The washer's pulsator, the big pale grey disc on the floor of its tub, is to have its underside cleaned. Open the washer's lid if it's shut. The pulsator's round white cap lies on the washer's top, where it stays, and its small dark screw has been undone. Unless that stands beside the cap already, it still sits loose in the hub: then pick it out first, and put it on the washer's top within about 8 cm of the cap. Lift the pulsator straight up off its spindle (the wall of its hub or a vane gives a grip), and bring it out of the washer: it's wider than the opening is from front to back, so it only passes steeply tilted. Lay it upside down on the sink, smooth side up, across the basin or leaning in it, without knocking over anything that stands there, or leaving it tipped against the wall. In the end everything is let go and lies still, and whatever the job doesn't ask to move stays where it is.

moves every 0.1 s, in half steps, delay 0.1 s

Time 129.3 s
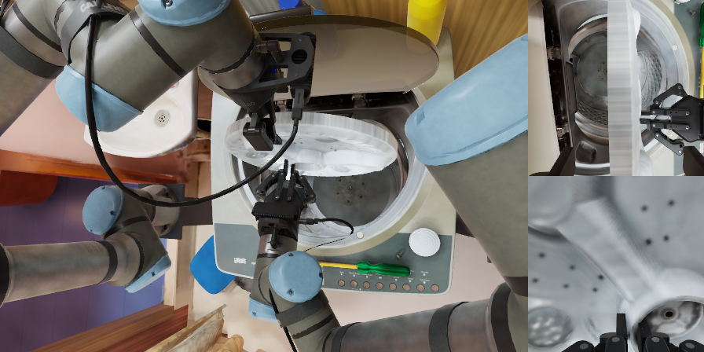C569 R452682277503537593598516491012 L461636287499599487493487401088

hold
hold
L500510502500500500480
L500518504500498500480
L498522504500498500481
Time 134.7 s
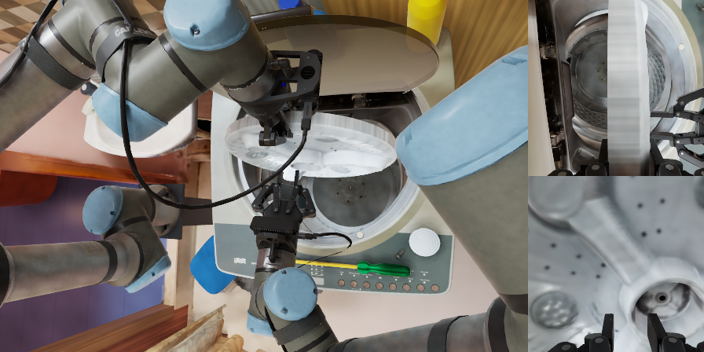C569 R451681270503537593598515491032 L461647287499599487494487401031

R499500490
R500500492
R500500492
R500498494
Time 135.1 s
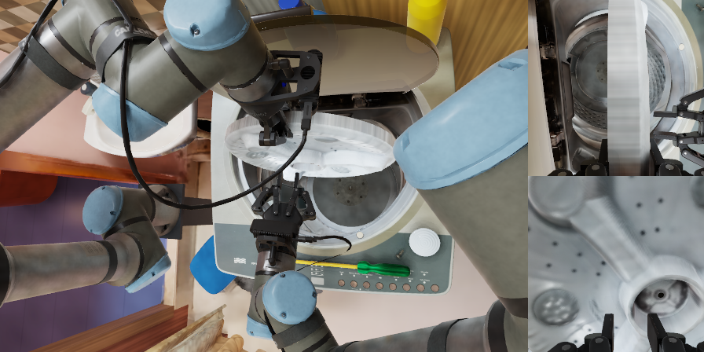C569 R451681269503537593598515491032 L461647287499599487494487401031

R498500494
R500500494
R500500494
R500498492
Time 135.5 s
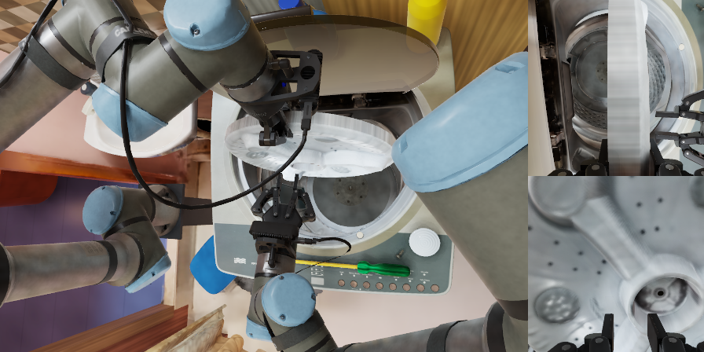C569 R451681268503537593598515491032 L461647287499599487494487401031

R498498494
R498500492
R500500494
R500500494
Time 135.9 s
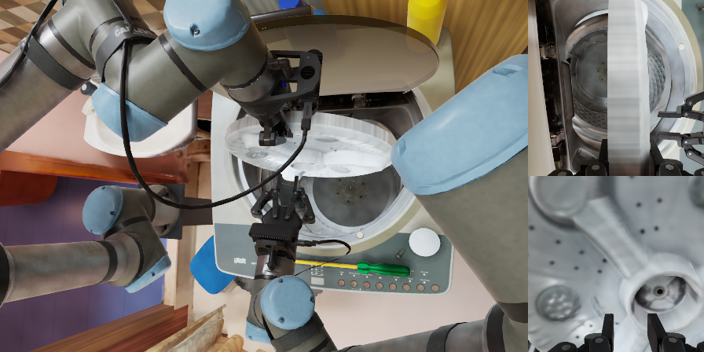C569 R451681267503537593598515491032 L461647287499599487494487401031

hold
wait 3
L500472504
L501446510
L483424513
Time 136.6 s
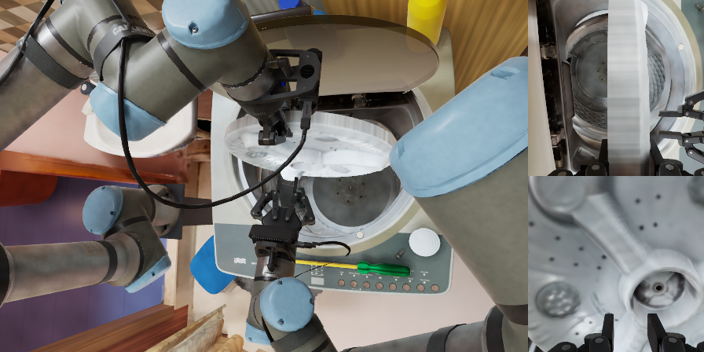C569 R451681267503537593598516491032 L461643287499599487494487401031

L465424512
L438424511502498500490
L427422512504498500490
L414424510
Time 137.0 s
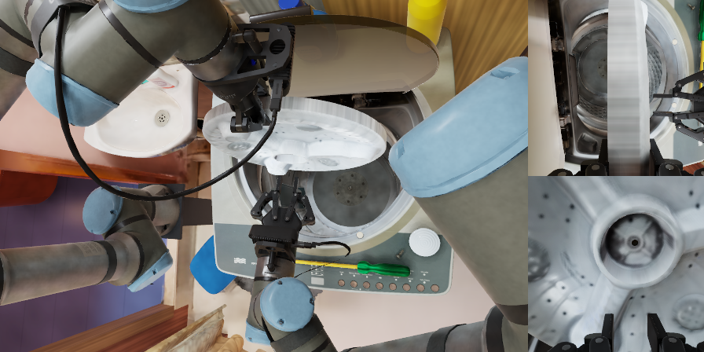C569 R451681267503537593598516491032 L452629289500599488494488401031

L414424510504498502490
L414424510
L416424510504498500490
L416424510
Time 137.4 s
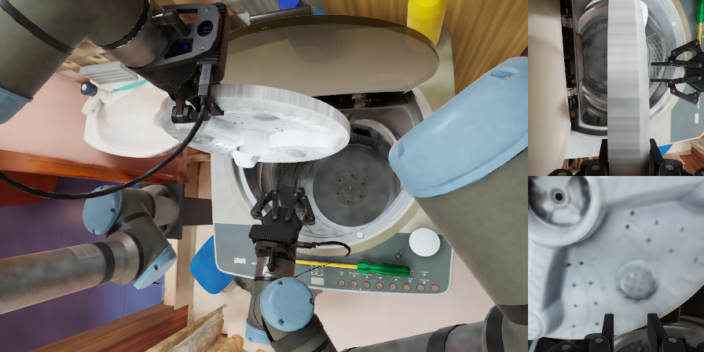C569 R451681267503537593598516491032 L437615291499600490495490401031

L416424510504498500490
L414424510
L414424510504498502490
L444452507
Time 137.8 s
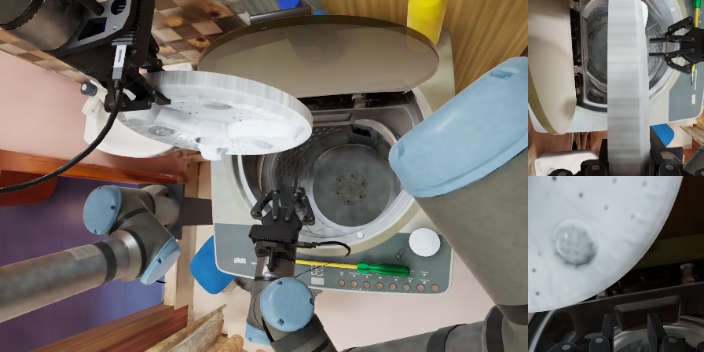C569 R451681267503537593598516491032 L422601293500600492496492400031

L476480503
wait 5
L496502504
L485500515
L467498530500504498490
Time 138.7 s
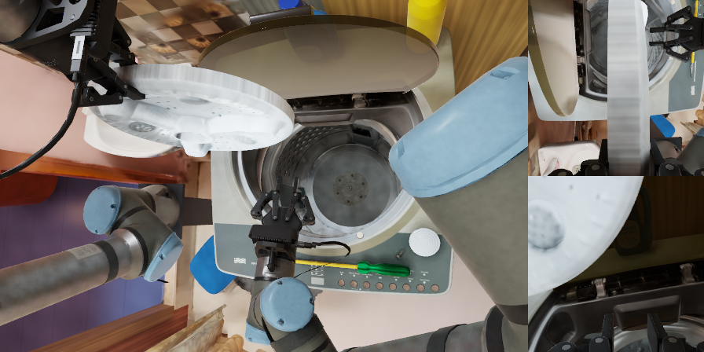C569 R451681267503537593598516491032 L418599294499600493497493400031

L448496543500508498490
L432496550500510498490
L419496554500512500490
L405496557500512500490
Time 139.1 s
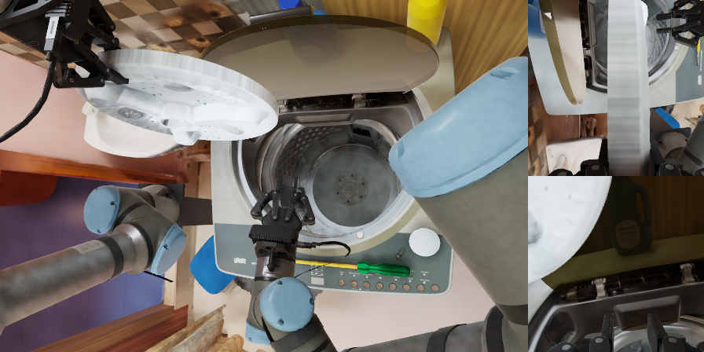C569 R451681267503537593598516491032 L405598304500600493490493401031

L395496555500514500490
L386496550500514498490
L382496542500516498490
L379496532498516498490
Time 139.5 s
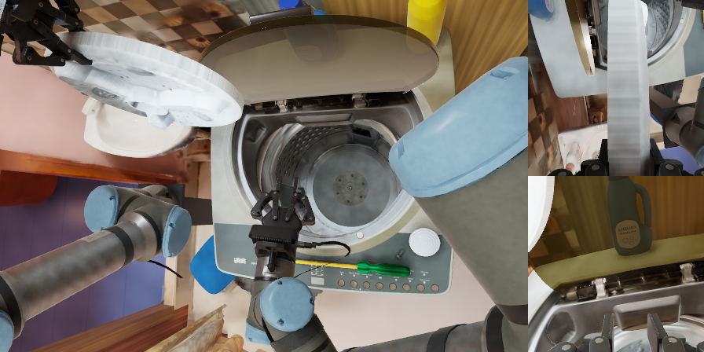C569 R451681267503537593598516491032 L388598312500600493482493402031

L383498524498516500490
L389498514498516498490
L398500505500514498490
L410498499500514498490
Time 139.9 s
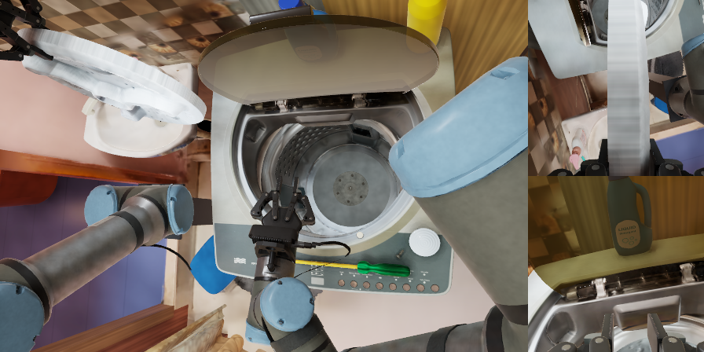C569 R451681267503537593598516491032 L368597316500600491472492404031

L424500496500512500490
L436500493498510500490
L452500492498506500490
L472500493
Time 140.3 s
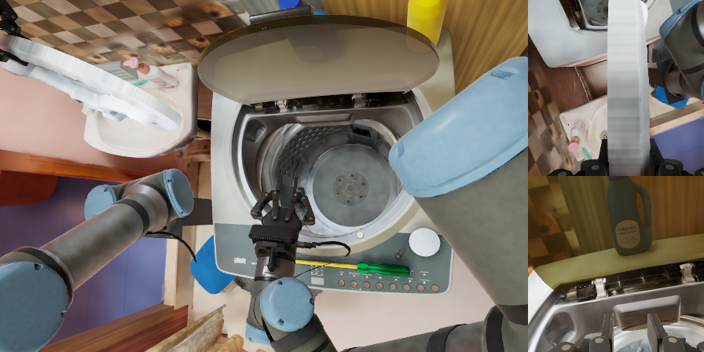C569 R451681267503537593598516491032 L355597315500600491466491406031

L488500497
hold
hold
hold
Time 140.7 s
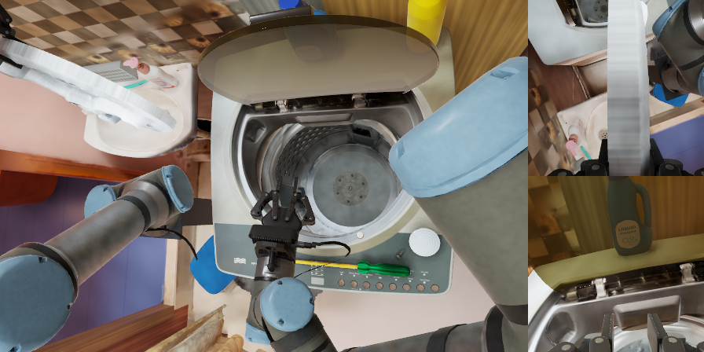C569 R451681267503537593598516491032 L353597315500600491466491406031

hold
L496500502
L483504511502500498490
L463510526504500494490
L442518539506502492490
L420522548505502490490
L398528549507502490490
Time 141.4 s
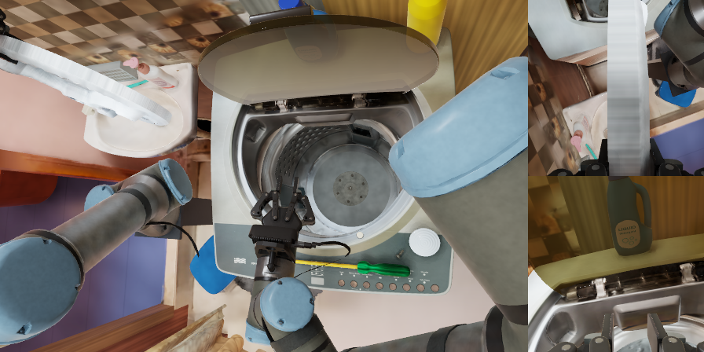C569 R451681267503537593598516491032 L345600320504600493465495407031

L376530548511500489490
L360534541514502491490
L343534530516502493490
L333536515518502495490
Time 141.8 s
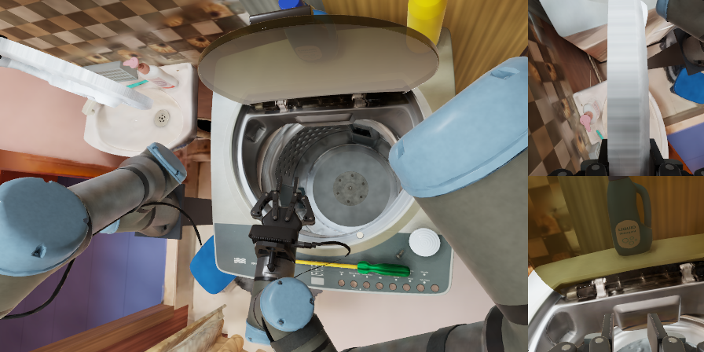C569 R451681267503537593598516491032 L317606328510599502464506407031

L324536497520500499490
L325536479520502501490
L330534463518502505490
L341532450516502505490
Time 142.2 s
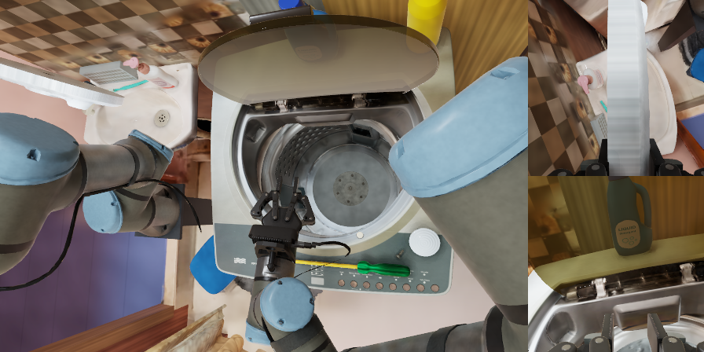C569 R451681267503537593598516491032 L289612325510599513463516409031

L355528443514500507490
L377524438514500507490
L401520443510500509490
L428516454508500508490
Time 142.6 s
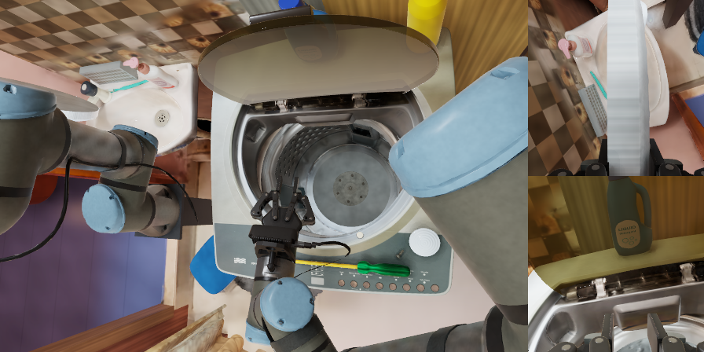C569 R451681267503537593598516491032 L266617314505598522462522410031

L454510470504502504490
L479504487
L494502498
hold
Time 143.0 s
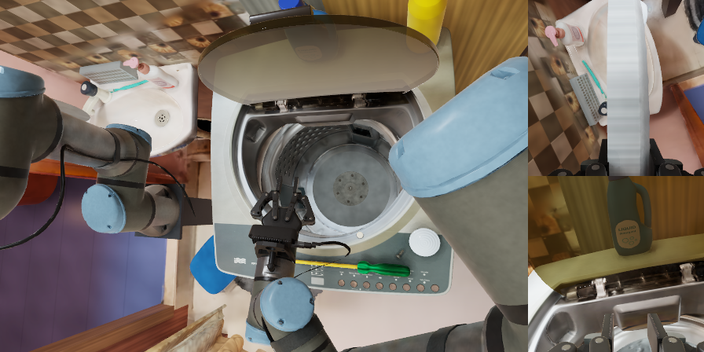C569 R451681267503537593598516491032 L261618311504597523461523411031

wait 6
L498504496
L489524483500502494490
L476552463501506488490
L467582444503508480490
L464600428509512476490
